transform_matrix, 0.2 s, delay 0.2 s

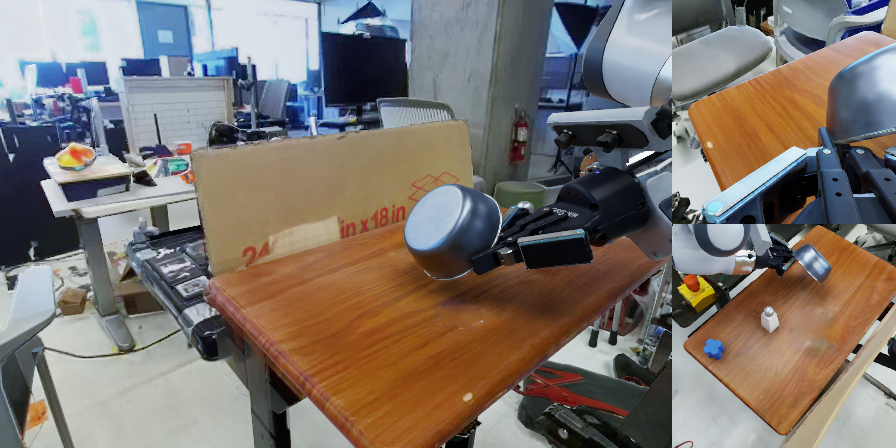R 489 59 62, 43 81 -39, 86 -50 -10, 6. Camera 265 417 245, 76 -56 -34, -59 -81 0
matrix: 0.282 0.857 0.432 0.489 0.290 -0.505 0.813 0.059 0.915 -0.104 -0.390 0.062; gripper: 0.006

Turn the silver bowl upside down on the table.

matrix: 0.300 0.853 0.427 0.497 0.239 -0.500 0.832 0.062 0.924 -0.147 -0.354 0.047; gripper: 0.000
